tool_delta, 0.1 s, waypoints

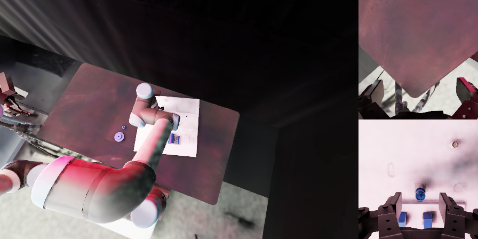R -154 920 336, 0 100 -1, 100 0 -9, 44. L -723 679 281, 0 100 0, 51 0 -86, 85. Camera 976, 0 95 30, 100 0 0

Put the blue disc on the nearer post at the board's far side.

R407384480500501500503 L500500500
